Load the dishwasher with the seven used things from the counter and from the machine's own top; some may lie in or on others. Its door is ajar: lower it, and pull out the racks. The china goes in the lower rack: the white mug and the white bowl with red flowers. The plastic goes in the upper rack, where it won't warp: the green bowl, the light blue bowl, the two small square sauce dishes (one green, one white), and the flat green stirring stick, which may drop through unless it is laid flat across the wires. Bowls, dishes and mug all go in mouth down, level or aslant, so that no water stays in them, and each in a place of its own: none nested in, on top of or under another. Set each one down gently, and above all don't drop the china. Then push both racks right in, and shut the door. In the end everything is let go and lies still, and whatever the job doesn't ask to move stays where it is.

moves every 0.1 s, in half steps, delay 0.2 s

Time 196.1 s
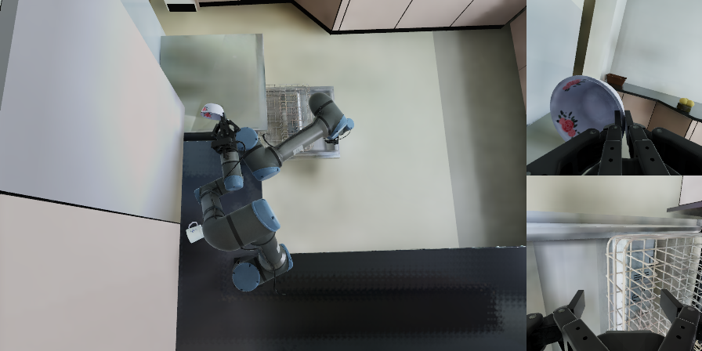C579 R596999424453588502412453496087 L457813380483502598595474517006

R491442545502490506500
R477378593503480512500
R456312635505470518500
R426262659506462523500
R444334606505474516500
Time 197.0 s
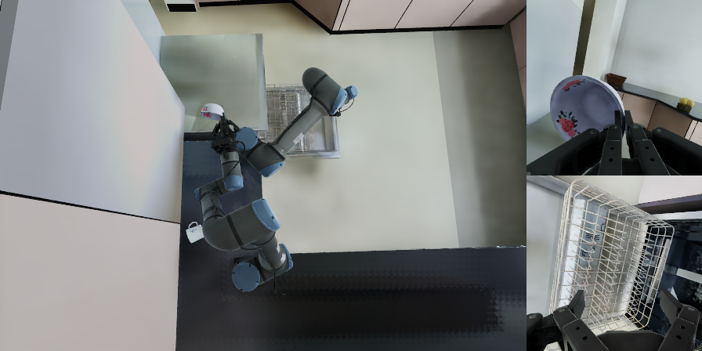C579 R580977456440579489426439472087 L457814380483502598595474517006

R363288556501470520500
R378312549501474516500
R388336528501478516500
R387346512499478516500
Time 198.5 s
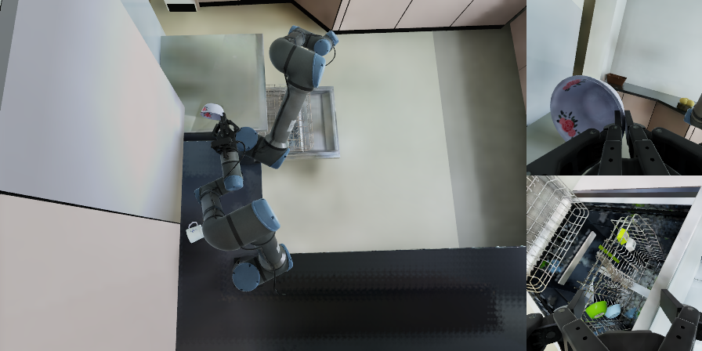C579 R534904473431564466456425450087 L457814380483502598595474517006

R297362447490452525500
R276338417486444529500
R270324383484440531500
R354384415489460519500
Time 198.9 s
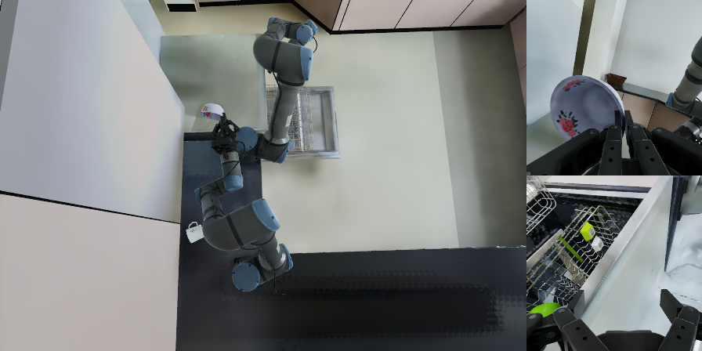C579 R503883466434552446480419446087 L457814380483502598595474517006

R366382394487462519500
R366366364480456521500
R381382379485460519500
R407390375485462517500
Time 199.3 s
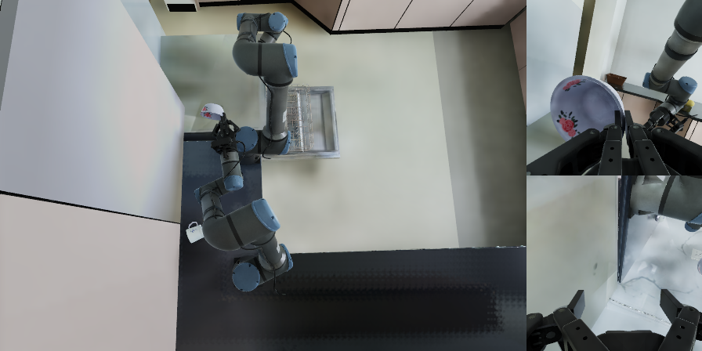C579 R472858447447537424508413452087 L457814380483502598595474517006

R419382356481462517500
R410348305472450520500
R445372325475458516500
R471398355479464512500
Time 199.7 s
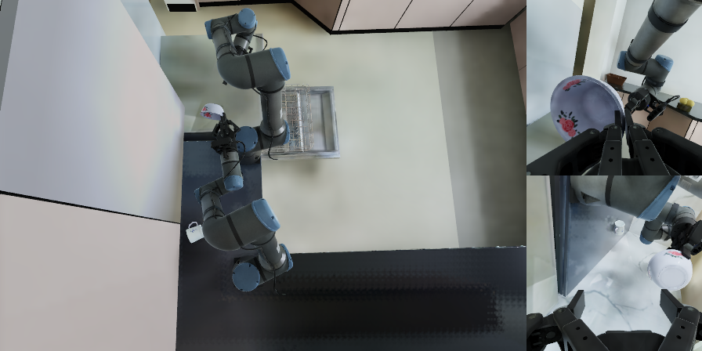C579 R453834420466521408530410468087 L457814380483502598595474517006

R486426391485474509500
R495454433492484505500
R498480472496494502500
R500496494
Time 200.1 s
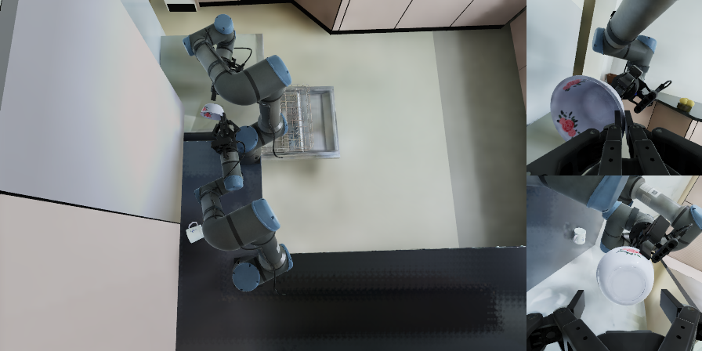C579 R447817395486508401542410487087 L457814380483502598595474517006

hold
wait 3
R499502490
R497502482502502500500
R496500478
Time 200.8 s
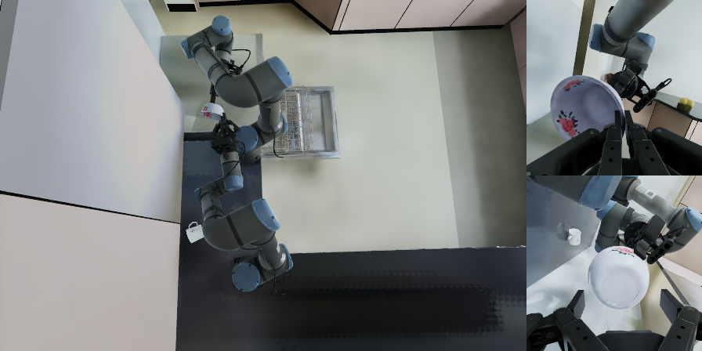C579 R447815393487506401542410489087 L457814380483502598595474517006

R495500482504502500500
R497500484
R497502484
R497500486
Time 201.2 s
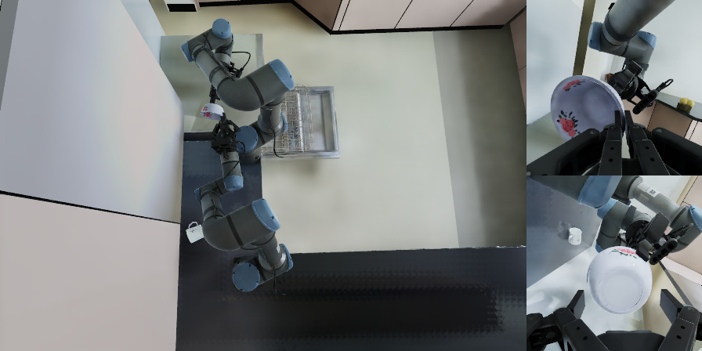C579 R447815390486508401542410487087 L457814380483502598595474517006

R497500486
R499500488
R499502488
R499502490
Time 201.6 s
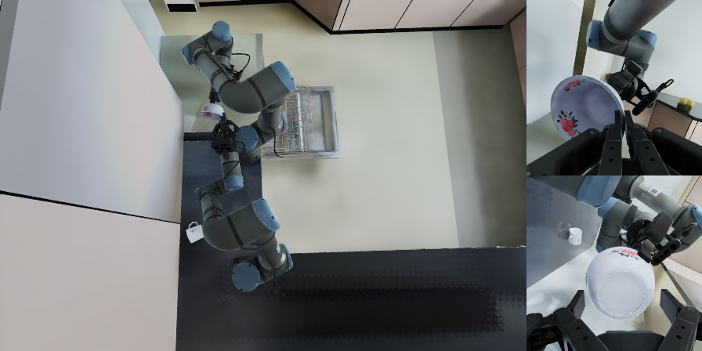C579 R446815387486508401542410487087 L457814380483502598595474517006

R499500490
R499500492
R499500492
R499500492
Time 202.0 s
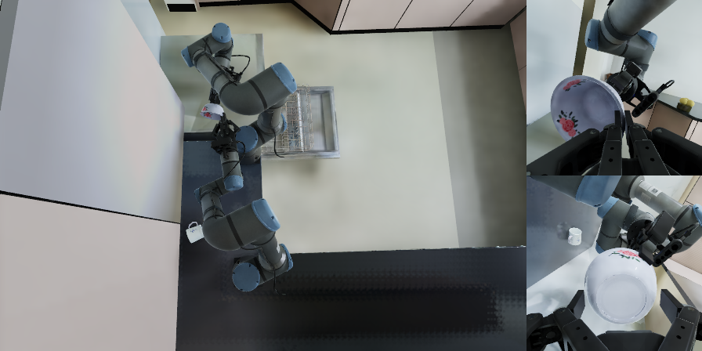C579 R446816385486508401542410487087 L457814380483502598595474517006

R499500492
R498500494
R498500494
R498500494
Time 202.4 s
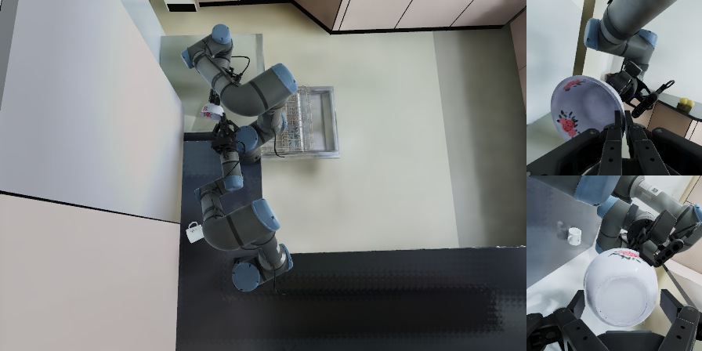C579 R446816384486508401542410487087 L457814380483502598595474517006

R498500494
R498500496
R500500496
R500500494
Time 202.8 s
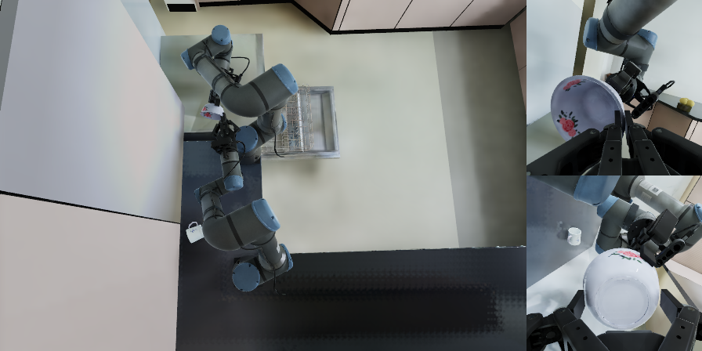C579 R446816383486508401542410487087 L457814380483502598595474517006

R500500494
R498500494
hold
hold
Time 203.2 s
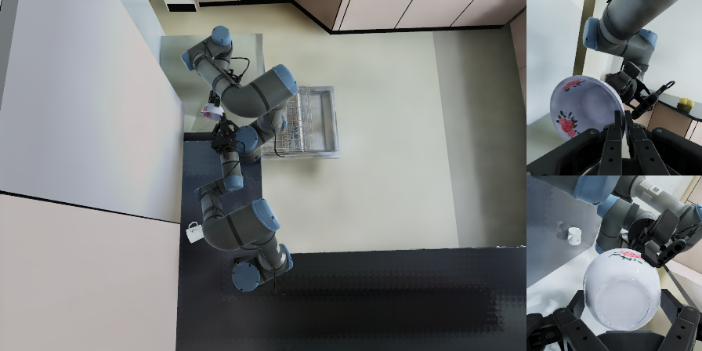C579 R446816382486508401542410486087 L457814380483502598595474517006

R500498498500500500460
R500498498500500500460
R500500498500500500460
hold
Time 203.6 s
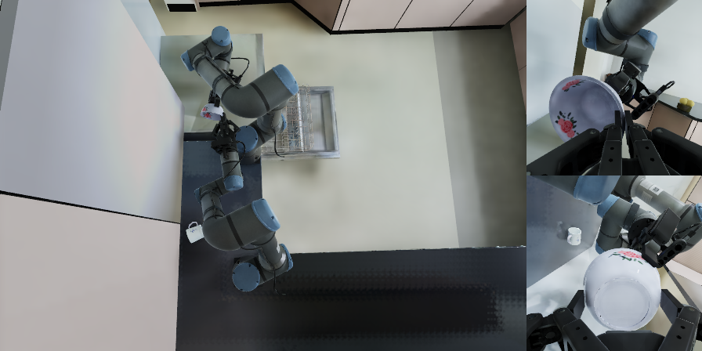C579 R446816382486508401542410486087 L457813380483502598595475517006

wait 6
L500500500500500500526
L500500500500500500526
L500500498500500500526
L500500498500500500515
